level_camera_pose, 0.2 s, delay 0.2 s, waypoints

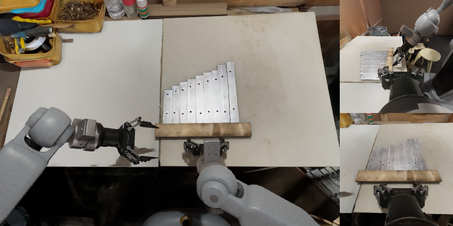R 72 848 161, 0 83 56, 100 0 0, 98. L -79 720 122, 82 57 -1, -1 0 -100, 89. Camera 862, -6 96 28, 100 6 0
R518712290500583556600500500098 L480680281582557499499500400089

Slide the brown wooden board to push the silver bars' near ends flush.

R518709293501583556600500499100 L480680281582558499499500400089
